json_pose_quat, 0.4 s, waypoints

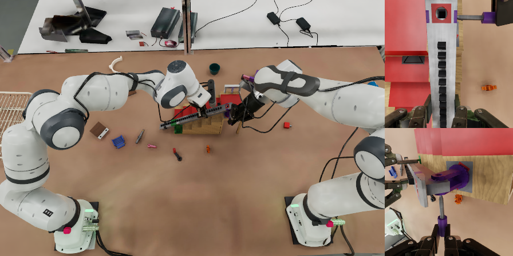R 358 -188 218, -25 58 -77, -4 -81 -59, 12. L 432 -75 171, -4 -33 -94, -100 1 4, 33. Camera -157 -10 1206, 44 0 -90, -2 -100 -1
{"right": {"position": [0.358, -0.188, 0.218], "rotation": [0.311, -0.942, -0.019, 0.127], "gripper": 0.012}, "left": {"position": [0.432, -0.075, 0.171], "rotation": [0.131, 0.695, -0.700, 0.105], "gripper": 0.033}}

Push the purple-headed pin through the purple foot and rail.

{"right": {"position": [0.364, -0.189, 0.219], "rotation": [0.311, -0.942, -0.021, 0.126], "gripper": 0.000}, "left": {"rotation": [0.131, 0.694, -0.700, 0.105], "gripper": 0.000}}
